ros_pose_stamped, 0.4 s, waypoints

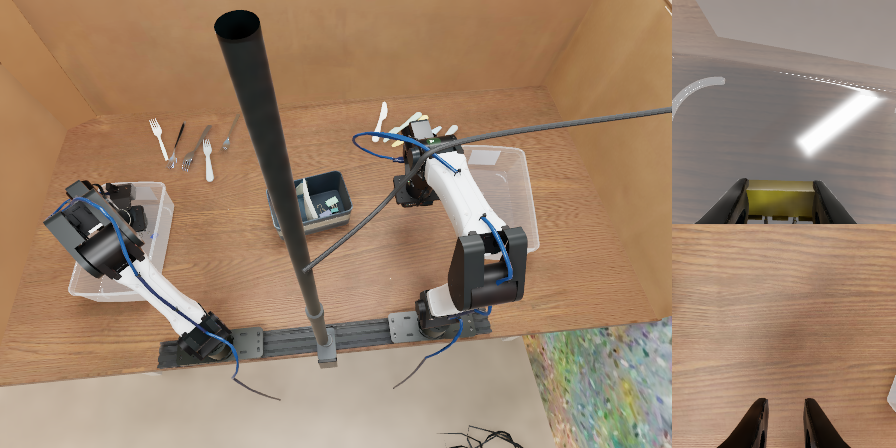R 268 -232 164, 16 0 -99, 0 -100 0, 19. L 368 500 17, 43 2 -90, 8 -100 2, 32. Camera -188 -23 965, 46 -2 -89, -9 -100 -2
right_pose: {position: {x: 0.2683, y: -0.2318, z: 0.1642}, orientation: {x: 0.997, y: 0.002, z: 0.078, w: 0.002}}
right_gripper: {position: 0.0192}
left_pose: {position: {x: 0.3675, y: 0.4996, z: 0.0173}, orientation: {x: -0.975, y: -0.039, z: -0.218, w: 0.000}}
left_gripper: {position: 0.0319}

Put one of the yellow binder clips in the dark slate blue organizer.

right_pose: {position: {x: 0.2684, y: -0.2319, z: 0.1641}, orientation: {x: 0.997, y: 0.002, z: 0.078, w: 0.002}}
right_gripper: {position: 0.0194}
left_pose: {position: {x: 0.3612, y: 0.4982, z: 0.0826}, orientation: {x: -0.979, y: -0.042, z: -0.202, w: -0.003}}
left_gripper: {position: 0.0274}
